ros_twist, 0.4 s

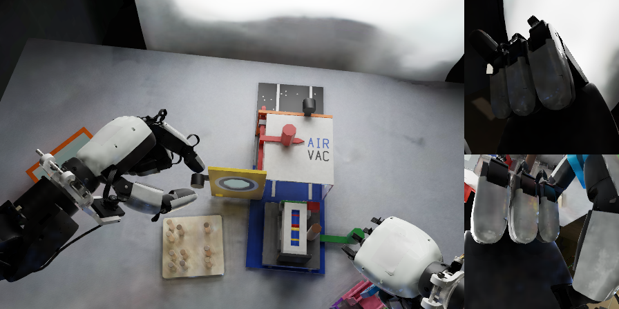R 275 -185 92, -44 26 -86, -70 -70 15, 7, tips 46 88 65, 49 54 69, 28 75 5, 41 72 -10, 52 72 -28. L 339 113 214, -2 -100 -9, 99 -3 12, 24, tips 36 -96 73, 37 -45 74, 22 -73 10, 36 -72 -4, 50 -71 -18. Camera 163 20 731, 40 9 -91, 21 -98 0

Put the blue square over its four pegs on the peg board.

right_twist: {linear: {x: 0.012, y: 0.115, z: 0.075}, angular: {x: 0.28, y: -0.32, z: 0.18}}
right_gripper: {position: 0.000}
right_thumb: {thumb_x: 0.000, thumb_y: 0.000, thumb_z: 0.000}
right_index: {index_x: 0.000, index_y: 0.000, index_z: 0.000}
right_middle: {middle_x: 0.000, middle_y: 0.000, middle_z: 0.000}
right_ring: {ring_x: 0.000, ring_y: 0.000, ring_z: 0.000}
right_little: {little_x: 0.000, little_y: 0.000, little_z: 0.000}
left_twist: {linear: {x: -0.031, y: -0.090, z: 0.024}, angular: {x: -0.12, y: -0.11, z: -0.73}}
left_gripper: {position: 0.053}
left_thumb: {thumb_x: -0.003, thumb_y: -0.020, thumb_z: 0.005}
left_index: {index_x: -0.002, index_y: 0.021, index_z: 0.006}
left_middle: {middle_x: 0.000, middle_y: 0.000, middle_z: 0.000}
left_ring: {ring_x: 0.000, ring_y: 0.000, ring_z: 0.000}
left_little: {little_x: 0.000, little_y: 0.000, little_z: 0.000}
